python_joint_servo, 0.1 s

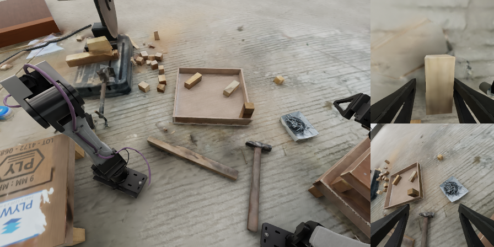R joints -17 73 70 -41 -33 1, 358 -323 302, 74 34 -59, 12 -92 -38, 79. L joints 71 95 43 -26 12 28, 129 573 26, 26 12 -96, 65 -75 8, 56. Camera -118 7 701, 53 20 -82, 36 -93 1
right.servo_j([-0.292, 1.282, 1.227, -0.716, -0.568, 0.009])
right.gripper.move(0.079)
left.servo_j([1.239, 1.658, 0.748, -0.453, 0.210, 0.483])
left.gripper.move(0.056)

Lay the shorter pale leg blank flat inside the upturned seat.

right.gripper.move(0.078)
left.servo_j([1.236, 1.669, 0.748, -0.446, 0.226, 0.486])
